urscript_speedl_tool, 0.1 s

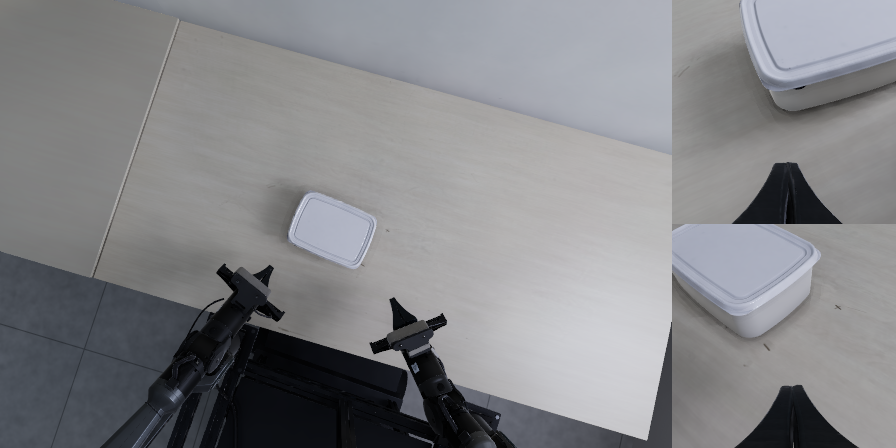R 127 784 -114, -31 58 75, 93 3 36, 0. L -151 794 -42, 40 68 62, 76 13 -64, 0. Camera 880, 0 100 8, 100 0 0

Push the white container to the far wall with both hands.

speedl(in_tool([-0.012, -0.164, 0.144, 0.05, -0.11, -0.12]), a=5) # right
rq_move(255) # right
speedl(in_tool([-0.030, 0.047, 0.072, -0.21, -0.27, -0.09]), a=5) # left
rq_move(255) # left
